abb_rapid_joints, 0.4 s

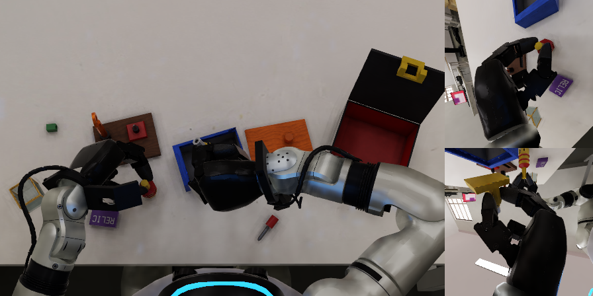R joints -62 -58 81 -25 -89 -13 -23, 263 6 105, 79 35 -51, -54 79 -30, 11, tips 6 76 128, 5 95 125, -40 44 61. L joints 9 40 -7 -30 16 24 -32, 238 123 49, -19 -61 -77, -96 27 3, 10, tips -1 -79 128, -1 -93 130, -41 -42 56. Camera 0 -15 874, 34 0 -94, -2 -100 -1
T_ROB_R: MoveAbsJ [-61.5,-58.4,81.0,-24.8,-88.8,-12.8,-22.8], vmax, fine, tool0;
T_ROB_R: g_MoveTo 11.3;
T_ROB_R: Set_thumb [6.2,76.5,128.2];
T_ROB_R: Set_index [4.8,95.5,124.5];
T_ROB_R: Set_middle [-40.2,44.3,60.9];
T_ROB_L: MoveAbsJ [9.1,39.8,-6.9,-29.9,15.7,23.5,-32.3], vmax, fine, tool0;
T_ROB_L: g_MoveTo 10.5;
T_ROB_L: Set_thumb [-1.0,-78.8,128.0];
T_ROB_L: Set_index [-0.8,-93.0,130.5];
T_ROB_L: Set_middle [-40.8,-41.9,55.8];

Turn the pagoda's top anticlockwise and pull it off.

T_ROB_R: g_MoveTo 0.0;
T_ROB_R: Set_thumb [6.1,75.9,128.4];
T_ROB_R: Set_index [4.7,96.1,124.8];
T_ROB_L: MoveAbsJ [9.1,39.8,-7.4,-29.9,15.7,24.2,-32.3], vmax, fine, tool0;
T_ROB_L: g_MoveTo 26.7;
T_ROB_L: Set_thumb [-1.9,-73.5,129.6];
T_ROB_L: Set_index [-1.5,-95.9,131.5];
